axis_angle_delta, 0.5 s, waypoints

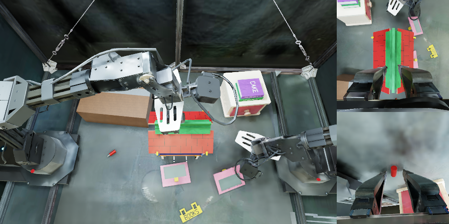R 89 -301 14, 35 -16 -92, 43 90 0, 30. L 63 -4 293, 1 -31 -95, -100 -4 0, 19. Camera -154 8 792, 42 3 -91, 3 -100 -1

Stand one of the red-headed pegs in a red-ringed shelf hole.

right position: 0.0 0.0 0.1; rotation: -0.77 -0.05 -0.63 0.1; gripper: 0.0
left gripper: 2.0
